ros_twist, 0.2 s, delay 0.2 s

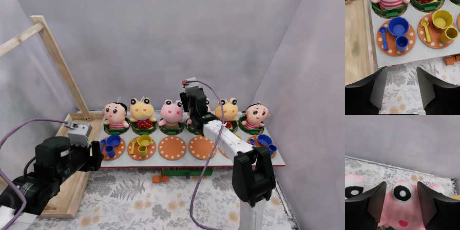R 584 -151 256, 98 0 -20, 6 -96 29, 54. L 271 245 257, 85 -14 -50, -16 -99 0, 53. Camera -68 -24 810, 70 -3 -71, -1 -100 3

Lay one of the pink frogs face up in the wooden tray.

right_twist: {linear: {x: -0.002, y: -0.001, z: -0.002}, angular: {x: 0.00, y: 0.00, z: 0.00}}
right_gripper: {position: 0.049}
left_twist: {linear: {x: 0.000, y: 0.000, z: 0.000}, angular: {x: 0.00, y: 0.00, z: 0.00}}
left_gripper: {position: 0.054}
